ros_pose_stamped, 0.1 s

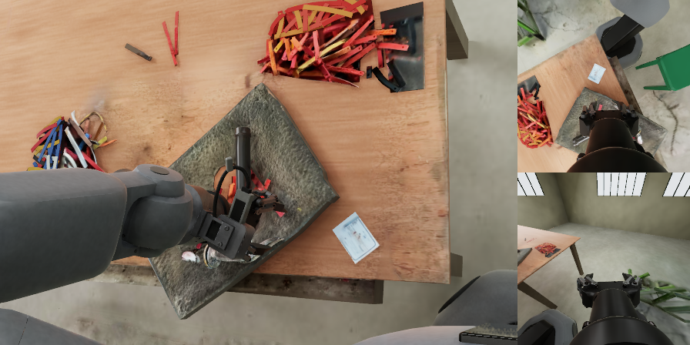R 297 -458 254, 76 28 -59, 37 -93 2, 90. L 216 365 80, 1 -4 -100, -91 41 -3, 61. Camera 145 -39 874, 18 48 -86, 5 -88 -47
right_pose: {position: {x: 0.2965, y: -0.4584, z: 0.2542}, orientation: {x: -0.874, y: -0.170, z: -0.449, w: 0.075}}
right_gripper: {position: 0.0898}
left_pose: {position: {x: 0.2159, y: 0.3648, z: 0.0796}, orientation: {x: 0.543, y: -0.840, z: 0.019, w: 0.005}}
left_gripper: {position: 0.0610}

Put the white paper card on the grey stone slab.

left_pose: {position: {x: 0.2128, y: 0.3417, z: 0.0721}, orientation: {x: 0.500, y: -0.866, z: 0.018, w: 0.010}}
